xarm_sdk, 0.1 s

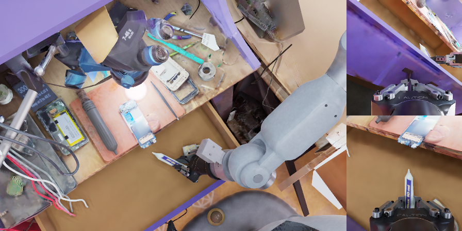R 342 36 -68, 41 39 -82, 49 -86 -16, 18. L 212 139 -78, 78 -42 -46, -1 -74 67, 6. Camera 226 121 1025, 21 -14 -97, -55 -83 0
right.set_servo_cartesian([341.9, 36.2, -67.8, -169.2, -33.0, 23.8])
right.set_gripper_position(150)
left.set_servo_cartesian([212.5, 138.7, -77.5, 124.3, -35.9, 40.1])
left.set_gripper_position(49)

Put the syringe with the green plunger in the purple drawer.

right.set_servo_cartesian([350.9, 48.7, -87.4, -169.1, -33.6, 24.1])
right.set_gripper_position(0)
left.set_servo_cartesian([212.6, 138.7, -77.5, 124.4, -35.8, 40.2])
left.set_gripper_position(0)
